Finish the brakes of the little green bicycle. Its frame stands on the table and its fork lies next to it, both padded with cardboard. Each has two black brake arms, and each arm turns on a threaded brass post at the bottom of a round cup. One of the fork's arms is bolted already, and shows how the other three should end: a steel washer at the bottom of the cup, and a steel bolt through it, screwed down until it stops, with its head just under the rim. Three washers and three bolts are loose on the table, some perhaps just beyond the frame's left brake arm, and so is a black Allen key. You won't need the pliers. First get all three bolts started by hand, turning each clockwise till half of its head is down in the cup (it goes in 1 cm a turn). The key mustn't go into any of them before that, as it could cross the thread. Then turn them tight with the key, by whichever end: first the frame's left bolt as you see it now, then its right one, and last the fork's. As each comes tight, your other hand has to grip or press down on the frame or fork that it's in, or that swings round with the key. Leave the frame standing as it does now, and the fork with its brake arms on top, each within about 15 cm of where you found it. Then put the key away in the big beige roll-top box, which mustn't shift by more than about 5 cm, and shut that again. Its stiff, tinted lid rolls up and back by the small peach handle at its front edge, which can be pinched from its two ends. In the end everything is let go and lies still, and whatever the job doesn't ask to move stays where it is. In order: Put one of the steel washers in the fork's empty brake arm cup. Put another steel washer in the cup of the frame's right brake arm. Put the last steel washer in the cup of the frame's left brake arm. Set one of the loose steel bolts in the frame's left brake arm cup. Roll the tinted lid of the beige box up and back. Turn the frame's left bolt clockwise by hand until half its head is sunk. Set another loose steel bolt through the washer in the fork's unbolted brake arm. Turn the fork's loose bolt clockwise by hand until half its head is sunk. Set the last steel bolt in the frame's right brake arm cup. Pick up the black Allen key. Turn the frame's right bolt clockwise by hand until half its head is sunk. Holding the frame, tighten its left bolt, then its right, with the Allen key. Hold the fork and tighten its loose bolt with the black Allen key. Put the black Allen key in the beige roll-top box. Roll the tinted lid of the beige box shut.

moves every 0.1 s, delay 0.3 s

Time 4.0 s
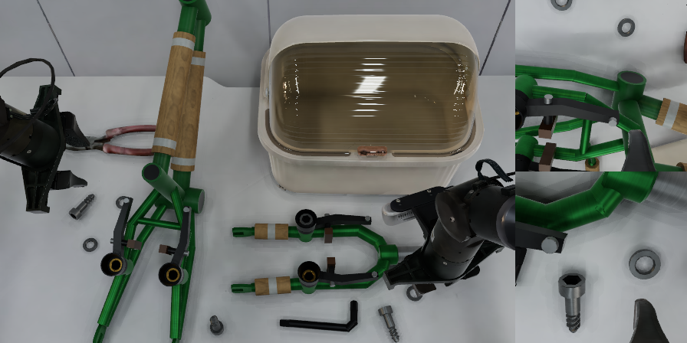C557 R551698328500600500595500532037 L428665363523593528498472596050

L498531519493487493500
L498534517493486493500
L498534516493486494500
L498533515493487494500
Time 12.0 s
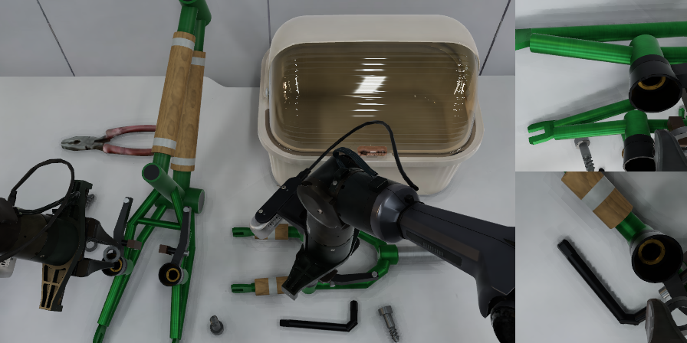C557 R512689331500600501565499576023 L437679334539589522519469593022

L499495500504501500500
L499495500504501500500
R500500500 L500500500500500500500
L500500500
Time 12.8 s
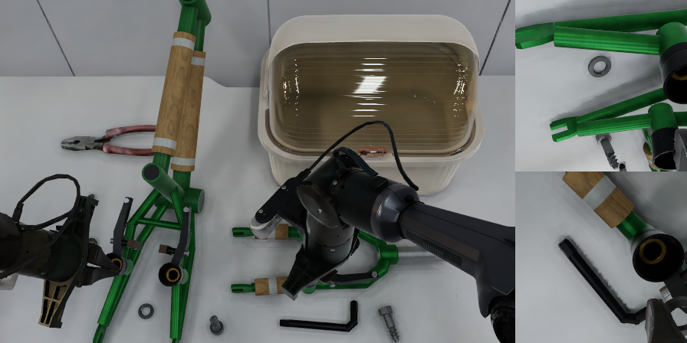C557 R512688331500600501565499576023 L438681329540590519524470592000

L497496506
R495505501 L498496506
R491509503 L498496506
R488511504 L498496505
R487512504 L498496505
R489510503 L499497504
R491510502 L499497503
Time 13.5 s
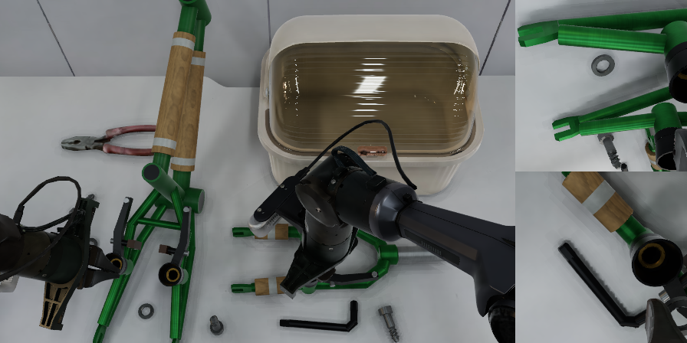C557 R511689332500600501565499576023 L438681329540590519523470592000

R492511501 L499498502
R492512501
R492512501
R492509501
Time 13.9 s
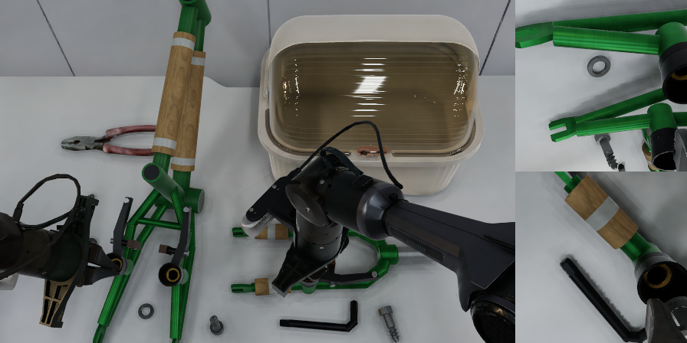C557 R509691333500600501565499576023 L438681330540589520523469592000

R493506501
R494504501
R495504501
R495504500
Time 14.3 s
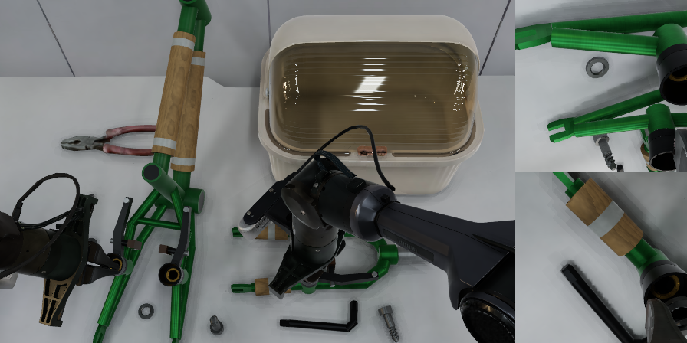C557 R508694333501600500565499576023 L438681330540589520523469592000

R496504500
R496504500
R498502501
hold
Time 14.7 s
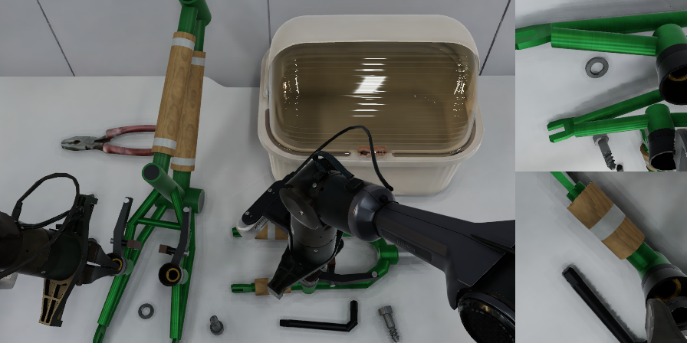C557 R507694333501600501565499576023 L438680330540589521523469592000

hold
hold
R498501500
R497501501
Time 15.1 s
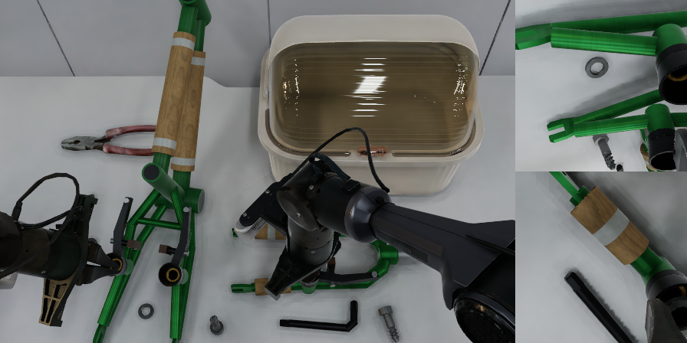C557 R507695333500600501565499576023 L438680330540589521523469592000

R498501501
hold
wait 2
R500500499500500500514
R500500499500500500508
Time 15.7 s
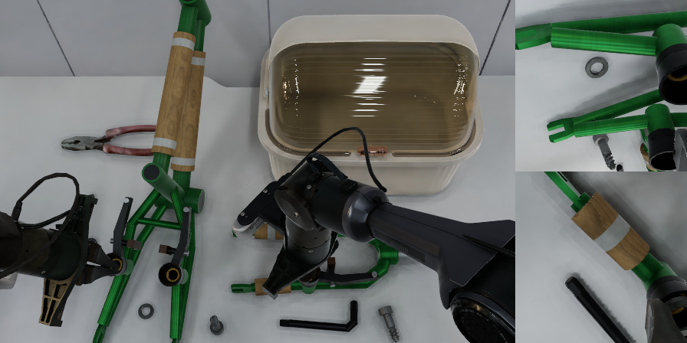C557 R506695333500600501565499576023 L438680330540589521523469592000

R500500499500500500505
hold
hold
hold
hold
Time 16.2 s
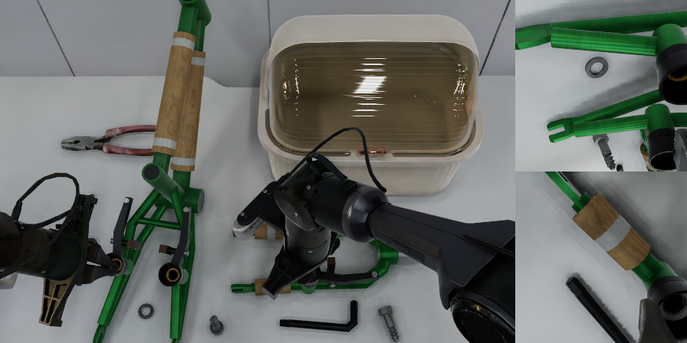C557 R506695333500600501565499576031 L438680330540589521523469592000

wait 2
R514487494
R527473488
R524476491
R514484497
R507494501
R505498500
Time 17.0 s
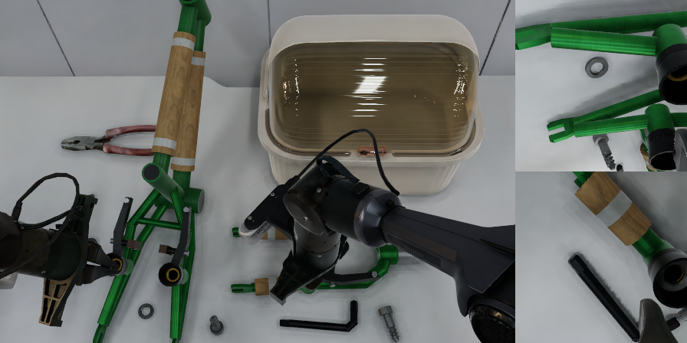C557 R509691330500600501565499576031 L438680330540589521523469592000

R505498501
R504498501
R503498501
R503498500
R502499500
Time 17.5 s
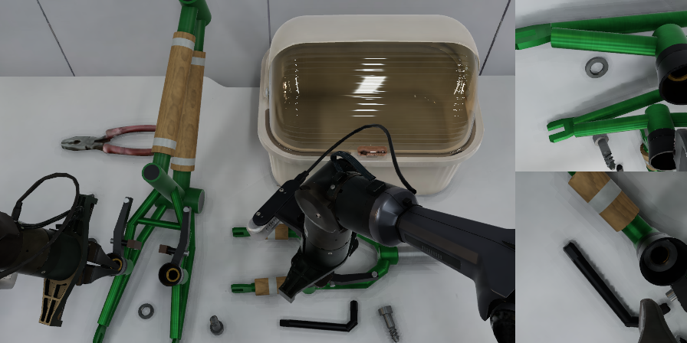C557 R511689330499600502565499576031 L438680330540589521523469592000

hold
hold
hold
R511505495499507500500 L498486505508503503514
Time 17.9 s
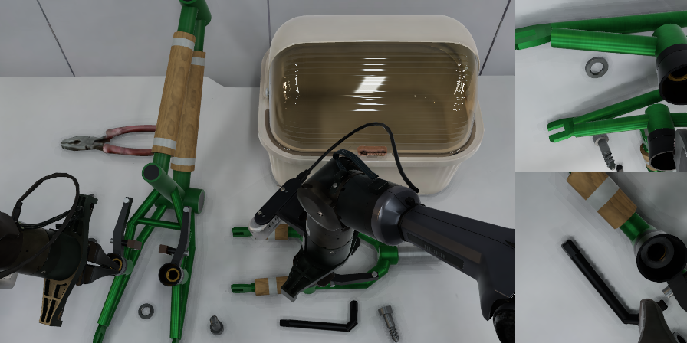C557 R512688330499600502565499576031 L438680330540589521523469592000

R523510490499514500500 L496472510515504506507
R519508492500513500500 L496476508513504505500
R519509492501515501500 L497486503512507509500
R522510491502517502500 L497493499512511512500
R528512485501520502500 L497498496513514515505
R531513484501521501500 L498503494512516517505
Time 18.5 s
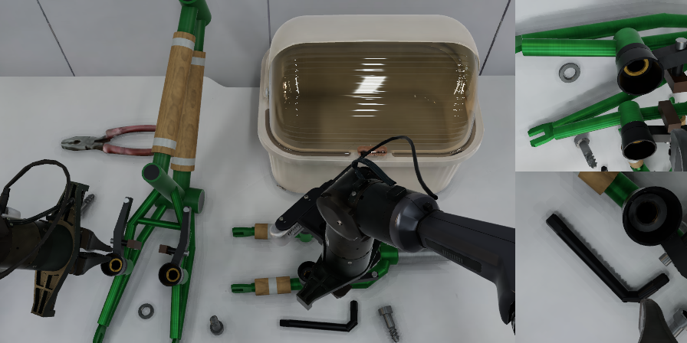C557 R519691326502600499573500568031 L437673333537587532526458587005

R530513482501522501500 L498507494510517517505
R530512480502522501500 L498509494510518518500
R519508488502515501500 L499508495506513512500
R519507487502514501500 L500509495506513512500
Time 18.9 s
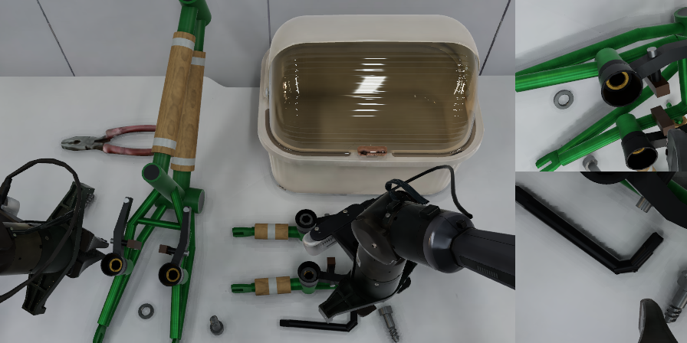C557 R528695320501600498586500552031 L436671333529587540543450575009

R521508484502515501500 L500511495506514514500
R517507487502512500500 L500510495505512512500
R509504495502508500500 L500510495505513512500
R501501502502503501500 L501511495506516514500
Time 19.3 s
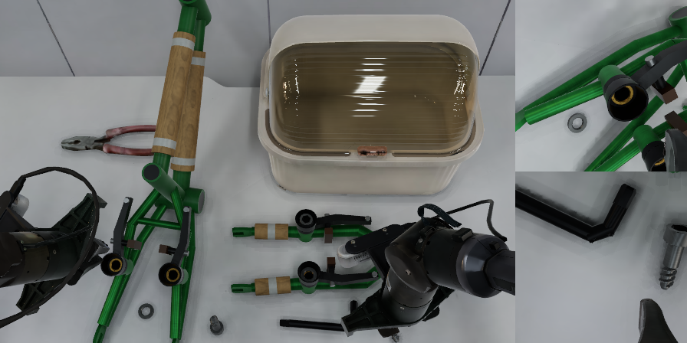C557 R536697313500600498594500535031 L436672333523586544560451563010

R499500504 L503513494507519516506
R499501503 L503514494507520517506
R499501503 L504515494507521516505
R499501502 L504516493506521516500
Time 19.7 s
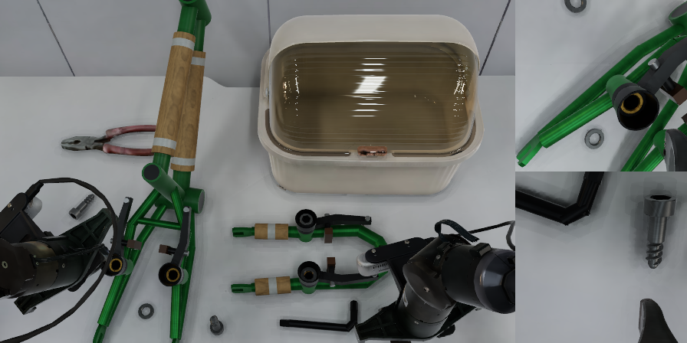C557 R540698310501600498597500526031 L436675332518586548576457548013

L506518492506522516500
L507520491505522516500
L508521490504523516500
L508522490503523515500
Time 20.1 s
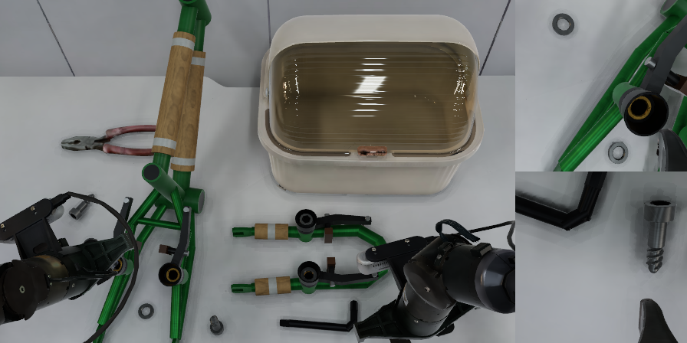C557 R540699310500600499597500526031 L437678331515584552589466529018

L509523488502523515507
L510525486502523515507
L510529482500524514506
L509531481498523513500
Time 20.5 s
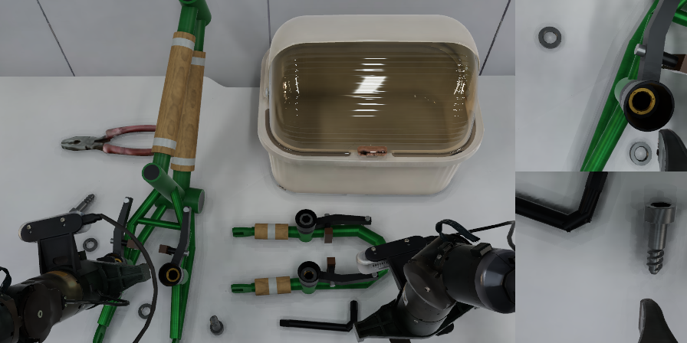C557 R540699310500600499597500526031 L439683329514583554598479506020

L506524484498516509500
L504521485496512507505
L502520485495509506505
L501521484494507505500
